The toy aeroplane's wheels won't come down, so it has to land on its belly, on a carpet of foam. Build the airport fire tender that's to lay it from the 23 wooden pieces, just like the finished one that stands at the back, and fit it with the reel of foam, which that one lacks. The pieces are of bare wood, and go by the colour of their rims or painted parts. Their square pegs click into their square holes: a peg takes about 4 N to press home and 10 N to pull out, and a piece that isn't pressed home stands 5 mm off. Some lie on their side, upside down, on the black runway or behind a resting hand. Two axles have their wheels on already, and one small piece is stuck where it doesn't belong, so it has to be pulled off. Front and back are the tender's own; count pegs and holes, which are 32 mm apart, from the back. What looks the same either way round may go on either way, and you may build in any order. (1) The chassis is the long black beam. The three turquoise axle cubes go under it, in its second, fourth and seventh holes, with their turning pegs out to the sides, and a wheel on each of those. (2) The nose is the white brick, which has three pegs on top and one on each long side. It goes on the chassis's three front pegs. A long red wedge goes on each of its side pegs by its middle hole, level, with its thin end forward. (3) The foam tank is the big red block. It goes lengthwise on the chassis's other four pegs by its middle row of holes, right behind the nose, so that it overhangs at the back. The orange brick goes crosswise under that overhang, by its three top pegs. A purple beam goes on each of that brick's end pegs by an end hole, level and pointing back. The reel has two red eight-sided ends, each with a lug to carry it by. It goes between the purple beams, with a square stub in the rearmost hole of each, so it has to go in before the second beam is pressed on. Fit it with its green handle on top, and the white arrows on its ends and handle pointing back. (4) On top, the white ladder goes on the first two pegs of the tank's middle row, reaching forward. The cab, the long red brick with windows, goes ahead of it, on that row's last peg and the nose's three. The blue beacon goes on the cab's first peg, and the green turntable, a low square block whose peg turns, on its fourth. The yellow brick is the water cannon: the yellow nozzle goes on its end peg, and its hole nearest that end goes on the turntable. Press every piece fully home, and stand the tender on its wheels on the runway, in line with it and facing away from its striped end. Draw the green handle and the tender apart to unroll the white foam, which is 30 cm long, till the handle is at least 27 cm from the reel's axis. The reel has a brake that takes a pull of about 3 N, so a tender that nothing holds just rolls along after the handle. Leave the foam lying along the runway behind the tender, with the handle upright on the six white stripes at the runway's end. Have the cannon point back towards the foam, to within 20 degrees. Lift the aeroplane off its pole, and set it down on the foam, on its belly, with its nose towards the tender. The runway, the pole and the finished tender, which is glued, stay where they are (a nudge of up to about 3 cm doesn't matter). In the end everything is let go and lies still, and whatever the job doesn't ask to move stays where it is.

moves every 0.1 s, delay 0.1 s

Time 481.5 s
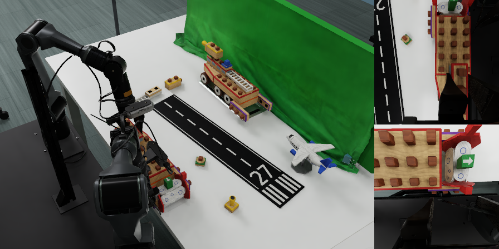C542 R465728428510599506556500417098 L455721478520593470417499444031

L495501505
L496501505
L497501503
L498501502
hold
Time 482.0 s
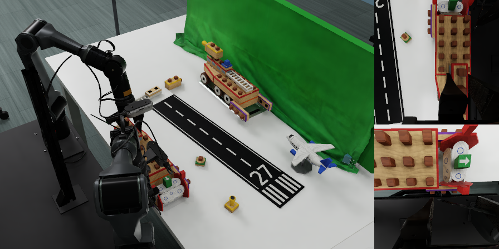C542 R465728428510599506556500417098 L454721479519593470417499444031

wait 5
L500502499
L500504499
L499505500501500501490
L498507500
L498509500501500503490
L497511501502501503490
L497512501502501504490
L496514501502501504490
L495515501502501505490
L495517501502501506490
L494519501503501507490
L493520501503501507490
L493522502503501508490
L493523502503501508490
L492523502503501508490
L491524502503501508490
L490526502504502509490
L489528503504502510490
L489528503506502511490
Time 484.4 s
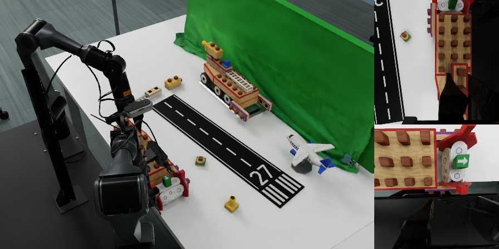C542 R465728428510599506556500417098 L454721480519594471417499444031

L490527502507502512490
L490526502507502511490
L490525503505501509490
L489525505505501509490
L489525505505501509490
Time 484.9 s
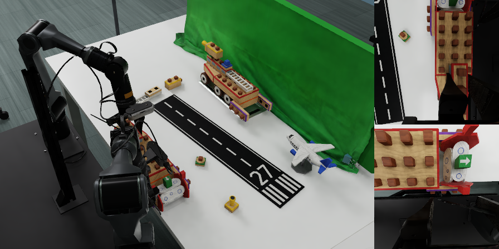C542 R465728428510599506556500417098 L454722479517595473417499444031

L489525505505501509490
L488525505505501509490
L488525506503501508490
L489524506501501507490
L490522506500502506490
L488522505499502505490
L488523505500502506490
L488524505501502507490
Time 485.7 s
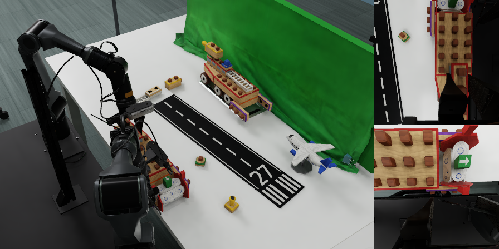C542 R465728428510599506556500417098 L454722479518594470417498444031

L488523504502501508490
L489523505503501508490
L488524505503501508490
L488523504503501508490
L488526504505501509490
L487528505506501511490
L491517504505500507490
L496505502502499502490
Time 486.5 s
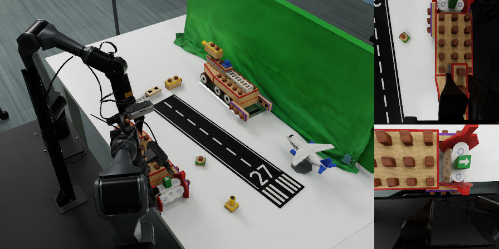C542 R465728428510599506556500417098 L454722479518594470417498445031

L494508503502499503490
L494512503503500505490
L494512503502499505490
L494511503502499505490
L494512503502499505490
L494512503502500505490
L494511503502500504490
L494511503502500504490
L494511502502500504490
L494511503502500504490
L494511503502499504490
L494511503502499504490
L494511503502499505490
L497504501501500502490
L500498500500500500490
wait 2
L499500500500500501514
L499500500500500501507
hold
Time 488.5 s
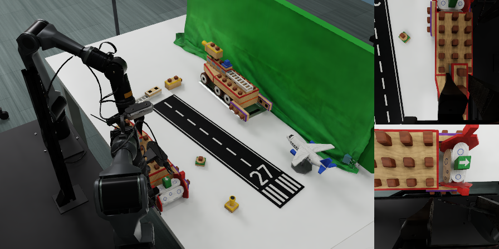C542 R465728428510599506556500417098 L453723480517594472416498445040

L503498498
L504497498
L504497498
L503497498
L503497498
L503497498
L502497498
L501498499
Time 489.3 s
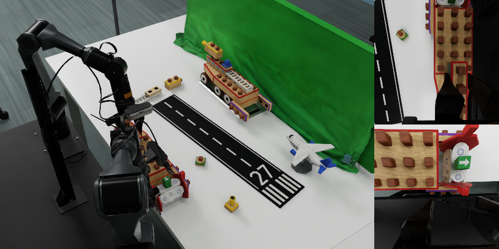C542 R465728428510599506556500417098 L453723480516594471416498445038

hold
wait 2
R496490503505500501500 L499492503
R493479506510499502500 L497483505
R489460507518498503500 L495477507
R486448506522498505500 L494473509
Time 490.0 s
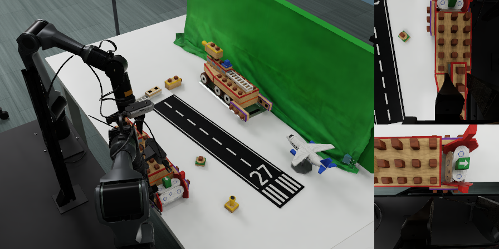C542 R463721430508598517557509418098 L453719480516594470416497445038

R490448508521493504491 L497472521501493500500
R497453510518489502491 L500472533502486501500
R509470521510480495478 L505482553503470504500
R519483531504474489482 L509493568504458506500
R531498538499471486476 L505502577504450507500
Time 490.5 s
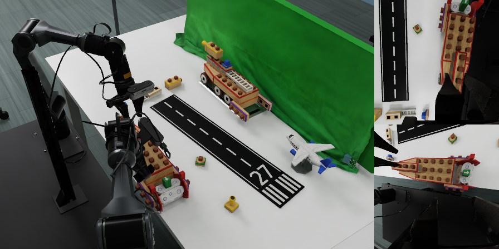C542 R464704435502592539570527434073 L454711495519595477435494425038

R539509542496471485483 L500506580503447506500
R549516539496472486492 L490515578503448508500
R556518536497472487500 L482523575502449510500
R562522532498475488500 L473533568502451512509
R565525529498477489500 L467540562501453512509
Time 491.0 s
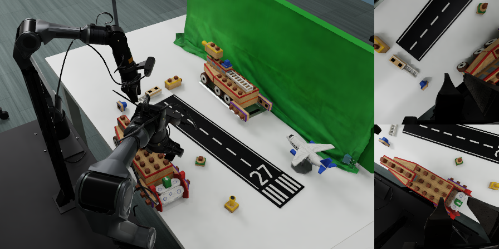C542 R481709449505594534592509461057 L451715523518598492496493400040

R559532534499482491500 L460543553501456513510
R553536540500486493500 L456542547501458512506
R541542544502492496500 L461534535501466510506
R533544545502497497500 L467527527501473508500
R524538538502499498500 L480517516501485505500
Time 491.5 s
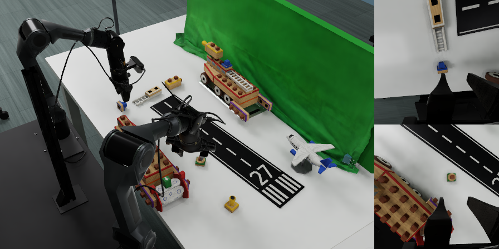C542 R502727464505595532598501482057 L434731543502600498557497418054

R518532530 L490510508501493502500
R511519519 L495505504
R506509511 L497504503
R503503506 L497504502
R502501505 L497504502
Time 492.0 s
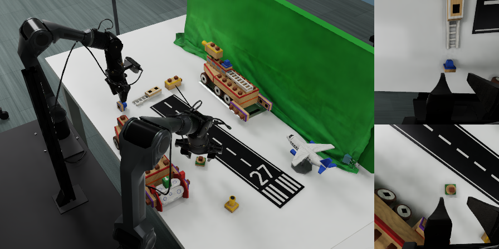C542 R506735471505595532598501482057 L432733544501600498561498421054

R502501504 L498503502
R502501503 L499502502
R501501502
hold
hold
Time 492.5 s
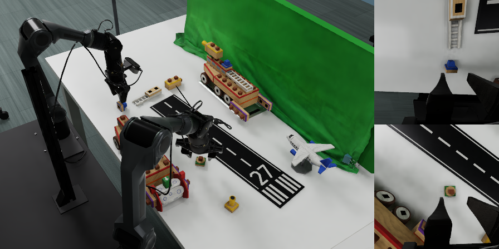C542 R507735472506594533598500482057 L432733545501600499562499421054

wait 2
R500508503 L500509500
R501515506 L499516500
R501518508 L500519501501499501500
R500512505 L500513501
R500510503 L501510501
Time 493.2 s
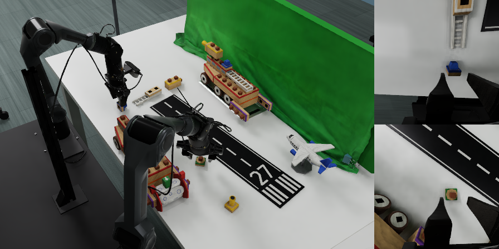C542 R507739474506594533598500481057 L431738545499600499562500422054

R500509503 L501509500
R500510503 L502510499
R500510502 L502509499
R500510502 L502509499
R500509502 L502509499
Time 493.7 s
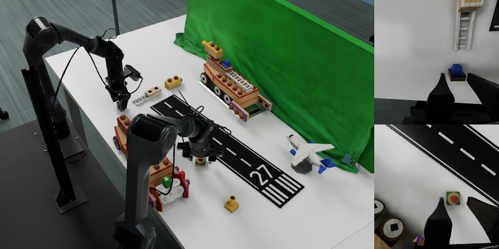C542 R508743475506594533598500481057 L431742545499600500563500423054

R499509502 L501508499
R499506501 L501505499500501499500
R499503500 L502502499
R500502499500500500460 L502501499499502499460
R499501499500500500460 L501500499499502500460
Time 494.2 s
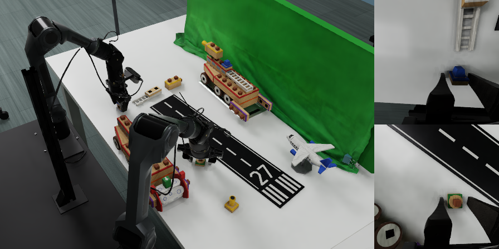C542 R508745476506594533598500481049 L431745545500600500563500423047

R499501498500500500460 L501500498499501500461
R499501498500500500471 L501499498500501500470
R499502498500500500471 L501499499500501500470
R499502498499500500471 L501500499499500500470
R499501498
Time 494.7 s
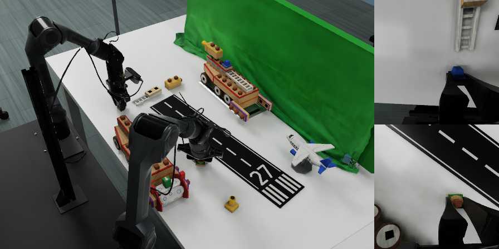C542 R508745477507594534598500482030 L431745545499600500562500422030

R499501498
R499501498
R499501498
R499501498
R499501498
R499501498
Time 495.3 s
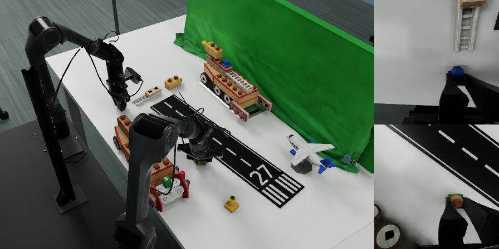C542 R508745477507594534598500481030 L432745545500600499562500422030

R499501498
R499501498
R499501499
hold
R499501499
hold
R499494499 L500489500
R500488499 L500478500
R501482500 L521470504505504493490
R503476503 L542466508511509485490
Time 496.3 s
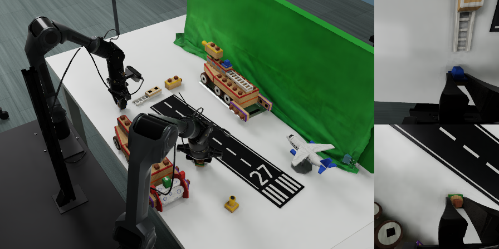C542 R507745475506595532598500482030 L433742545500600499562499422031

R505478507504501498490 L562477508515513478490
R506481510505501497490 L574488508517515473490
R506485510505501498490 L578496504518515471490
R506487510504501498490 L578500499517515471490
R506488510504500498490 L573499489515515470490
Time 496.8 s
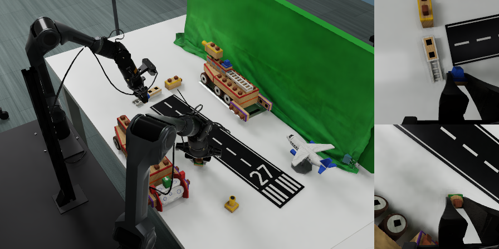C542 R506742474505595530598501482030 L458737547531594514548498412031

R506487510504500498490 L568497482514516470490
R505490508504500498490 L562492473512516470490
R503493505 L558487467511516469490
R501497503 L551485462509516470490
R501498502 L546486459508516470490
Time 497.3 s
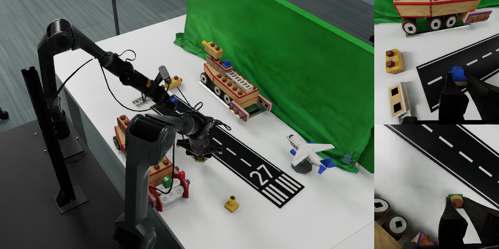C542 R507740476506594533598500482030 L485737539568571518527499404031

R501499502 L537493460505514473490
L530501461504512475490
L519504468503510480490
L512503473503508483490
L506499483502505489490
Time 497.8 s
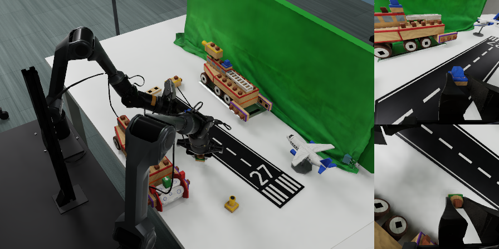C542 R508740476507594534598499482030 L498739526589545510511499401031

L502495489501504493490
L500494494500502496490
L499494495500502497490
L499495495
L499496495
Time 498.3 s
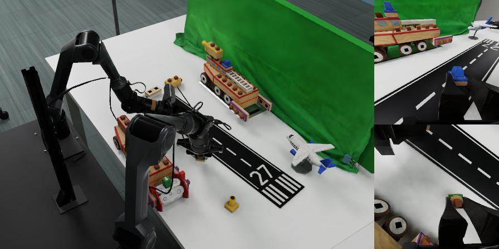C542 R508739476507594534598499482030 L500739523592540508509500400031

L499496496
L500497496
L500497497
L500498498
L500498499
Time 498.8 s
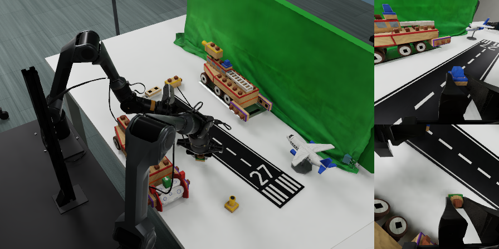C542 R508739476507594534598499482030 L499739522592538507507500400031

L500498500
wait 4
L500503500
L500507500
L500510500
L500514500
L499514500
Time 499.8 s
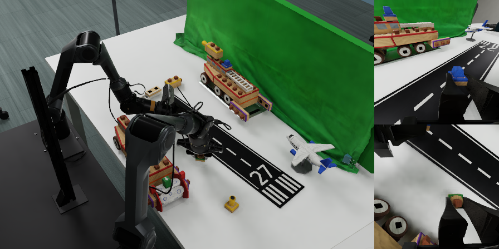C542 R508739476507594534598499482030 L500739522593537506507500400031

L499513500
L500514500
L500513500
L500510500
L500507500
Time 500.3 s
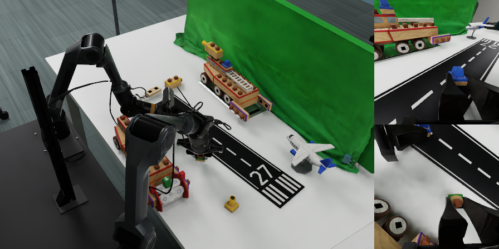C542 R508739476507594534598499482030 L499742522593537506507500400031

L500506500
L500506501
L500504501
L500502501
hold
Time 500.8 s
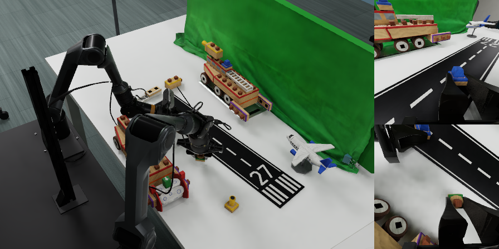C542 R508739476507594534598499482030 L499744522592538506507500400031

hold
hold
hold
L501500500500499500514
L501500501500499500507
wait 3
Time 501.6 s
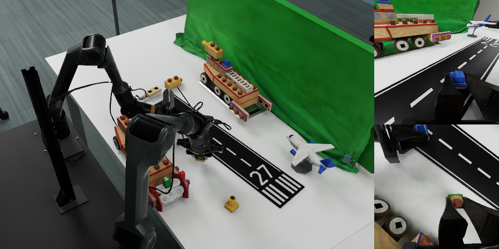C542 R508739476507594534598499482030 L499744522592538506507500400038

hold
hold
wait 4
R492495507500497500490 L491497499
R484490515500493500490 L483494499
R469481525500488500490 L475491498
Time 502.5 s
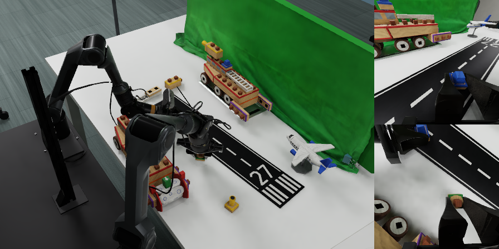C542 R506738479506593535599499484030 L498744522592539507507500400038

R457475531499483501490 L472487499
R447471531498480501490 L471479510500498499500
R442470529497479500490 L470473521500495499500
R438471524497478500490 L474466541500489499500
R436472520496478500490 L477466554500485501500
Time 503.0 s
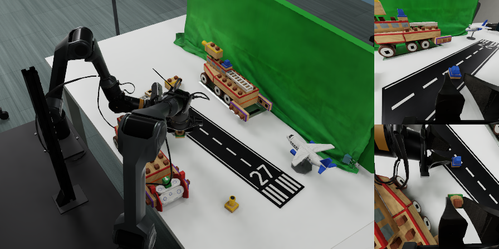C542 R487725492497592538600500508030 L489736525592537510511500401038

R435473514496479499490 L480473551499486502500
R435473509496479499490 L482481542499488503500
R435472503496479498490 L488489524499493502500
R435472499496479498490 L493494511499497501500
R445484496496482498490 L497496504
